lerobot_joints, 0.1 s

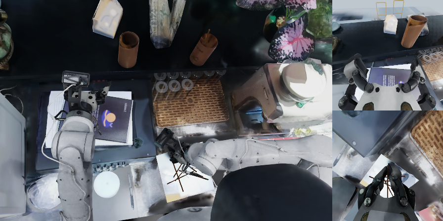R joints 0 -48 -21 -121 -6 36 44, 339 -52 87, 28 31 -91, 73 -69 -1, 3. L joints 72 -84 -92 -116 76 -5 -52, 561 236 295, 95 -16 -27, -16 -99 2, 120. Camera 163 188 1072, 33 -23 -92, -13 -97 20
{"right_j1.pos": 0.2, "right_j2.pos": -48.4, "right_j3.pos": -20.7, "right_j4.pos": -120.8, "right_j5.pos": -6.2, "right_j6.pos": 36.1, "right_j7.pos": 44.3, "right_grip.pos": 2, "left_j1.pos": 71.8, "left_j2.pos": -83.8, "left_j3.pos": -92.1, "left_j4.pos": -116.5, "left_j5.pos": 75.8, "left_j6.pos": -5.5, "left_j7.pos": -52.5, "left_grip.pos": 100}

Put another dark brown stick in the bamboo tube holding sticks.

{"right_j1.pos": 0.9, "right_j2.pos": -47.7, "right_j3.pos": -18.7, "right_j4.pos": -122.0, "right_j5.pos": -6.7, "right_j6.pos": 36.5, "right_j7.pos": 46.0, "right_grip.pos": 0, "left_j1.pos": 71.8, "left_j2.pos": -83.8, "left_j3.pos": -92.1, "left_j4.pos": -116.5, "left_j5.pos": 75.8, "left_j6.pos": -5.5, "left_j7.pos": -52.5, "left_grip.pos": 100}
